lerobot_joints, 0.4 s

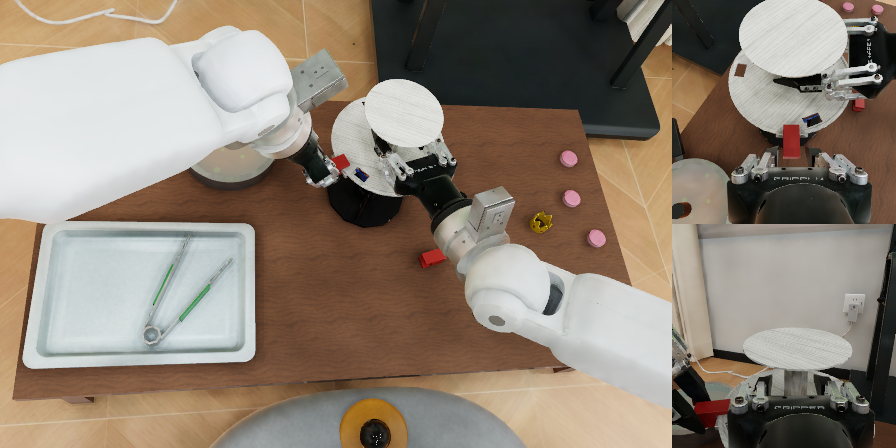R joints -35 54 -39 98 50 0 40, 599 -44 412, 93 28 -24, 29 -96 2, 50. L joints -23 -52 84 -86 -72 34 19, 546 48 379, 20 -45 -87, -91 -41 0, 34. Camera 158 198 1068, 39 -20 -90, -10 -98 18
{"right_j1.pos": -34.7, "right_j2.pos": 53.7, "right_j3.pos": -39.5, "right_j4.pos": 98.1, "right_j5.pos": 50.5, "right_j6.pos": -0.1, "right_j7.pos": 39.8, "right_grip.pos": 49, "left_j1.pos": -23.0, "left_j2.pos": -51.8, "left_j3.pos": 83.5, "left_j4.pos": -85.7, "left_j5.pos": -71.6, "left_j6.pos": 33.7, "left_j7.pos": 18.7, "left_grip.pos": 34}

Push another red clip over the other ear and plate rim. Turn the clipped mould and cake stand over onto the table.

{"right_j1.pos": -38.8, "right_j2.pos": 47.6, "right_j3.pos": -40.1, "right_j4.pos": 107.8, "right_j5.pos": 48.8, "right_j6.pos": 0.4, "right_j7.pos": 44.0, "right_grip.pos": 50, "left_j1.pos": -27.9, "left_j2.pos": -48.2, "left_j3.pos": 86.8, "left_j4.pos": -89.6, "left_j5.pos": -73.0, "left_j6.pos": 33.2, "left_j7.pos": 19.8, "left_grip.pos": 34}
